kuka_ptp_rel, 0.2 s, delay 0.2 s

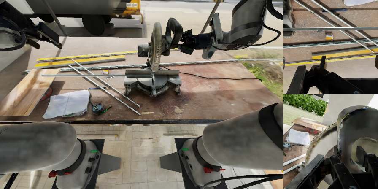R joints 2 -1 -22 -134 77 85 23, 485 -194 368, 12 99 -9, 92 -7 38, 39. L joints 4 -63 7 -159 2 126 8, 352 365 410, 50 1 -87, -1 100 1, 88. Camera -40 -2 611, 59 -2 -81, -2 -100 1

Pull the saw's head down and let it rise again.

R: PTP_REL {A1 -0.28, A2 4.27, A3 0.68, A4 7.21, A5 1.71, A6 -1.25, A7 8.38}
R: GRIP(0.0)
